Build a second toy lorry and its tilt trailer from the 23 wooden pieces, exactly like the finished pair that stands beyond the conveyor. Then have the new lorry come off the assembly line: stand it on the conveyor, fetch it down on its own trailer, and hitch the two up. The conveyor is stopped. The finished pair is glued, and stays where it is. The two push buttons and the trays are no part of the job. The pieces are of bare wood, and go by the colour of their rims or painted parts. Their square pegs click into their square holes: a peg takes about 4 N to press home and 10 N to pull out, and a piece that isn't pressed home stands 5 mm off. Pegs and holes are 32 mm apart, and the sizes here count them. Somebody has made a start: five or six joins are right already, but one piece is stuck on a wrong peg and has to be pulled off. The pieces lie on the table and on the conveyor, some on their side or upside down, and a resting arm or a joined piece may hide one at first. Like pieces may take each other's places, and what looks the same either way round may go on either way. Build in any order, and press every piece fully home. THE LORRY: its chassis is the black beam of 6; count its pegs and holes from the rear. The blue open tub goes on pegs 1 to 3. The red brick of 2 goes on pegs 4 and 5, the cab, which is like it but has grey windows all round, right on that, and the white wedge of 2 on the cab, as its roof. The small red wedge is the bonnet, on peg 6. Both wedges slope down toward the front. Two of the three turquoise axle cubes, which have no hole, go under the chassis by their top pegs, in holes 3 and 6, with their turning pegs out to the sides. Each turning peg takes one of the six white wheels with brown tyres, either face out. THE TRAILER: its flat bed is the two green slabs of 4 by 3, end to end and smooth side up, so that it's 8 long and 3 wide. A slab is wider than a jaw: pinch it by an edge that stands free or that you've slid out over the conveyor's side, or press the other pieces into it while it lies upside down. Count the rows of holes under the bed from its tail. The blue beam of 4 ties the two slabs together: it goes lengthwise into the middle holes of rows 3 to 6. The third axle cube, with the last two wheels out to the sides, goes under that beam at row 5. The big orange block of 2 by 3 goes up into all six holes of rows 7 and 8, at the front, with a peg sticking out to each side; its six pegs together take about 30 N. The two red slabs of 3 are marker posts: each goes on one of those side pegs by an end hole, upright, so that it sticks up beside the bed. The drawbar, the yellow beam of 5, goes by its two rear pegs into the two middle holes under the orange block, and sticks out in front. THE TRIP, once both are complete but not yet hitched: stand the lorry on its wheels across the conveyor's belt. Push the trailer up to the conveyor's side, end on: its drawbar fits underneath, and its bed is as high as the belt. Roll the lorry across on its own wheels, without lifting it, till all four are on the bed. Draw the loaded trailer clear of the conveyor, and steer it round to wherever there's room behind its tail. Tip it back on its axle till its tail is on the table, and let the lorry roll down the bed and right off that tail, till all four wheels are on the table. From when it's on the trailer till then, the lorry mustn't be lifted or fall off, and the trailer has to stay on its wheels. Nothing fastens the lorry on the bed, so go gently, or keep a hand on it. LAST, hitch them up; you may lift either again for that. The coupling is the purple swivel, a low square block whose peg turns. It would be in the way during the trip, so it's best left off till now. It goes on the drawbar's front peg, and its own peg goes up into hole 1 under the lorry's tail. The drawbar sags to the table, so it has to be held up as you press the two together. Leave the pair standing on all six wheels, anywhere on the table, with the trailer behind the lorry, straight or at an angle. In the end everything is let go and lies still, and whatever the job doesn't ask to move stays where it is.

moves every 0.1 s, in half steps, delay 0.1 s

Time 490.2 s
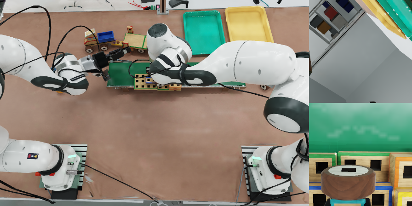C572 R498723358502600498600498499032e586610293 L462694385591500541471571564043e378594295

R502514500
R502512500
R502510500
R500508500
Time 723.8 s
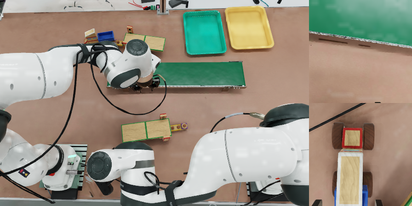C572 R461710250500600501436499577054e575608256 L481715337500600500599500516053e394591278

R508504500
R506504500
R504502500
hold
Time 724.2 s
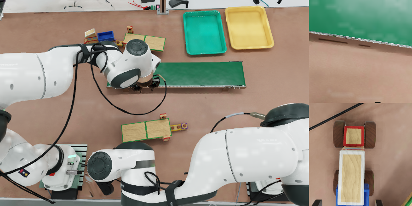C572 R462711250501600501436500577054e575607256 L481715337500600500599500516053e394591278

hold
hold
hold
hold
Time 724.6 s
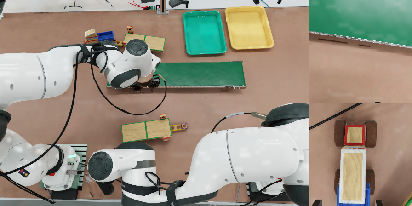C572 R462710250501600501436500577054e576607256 L481715337500600500599500516053e394591278

hold
hold
hold
hold
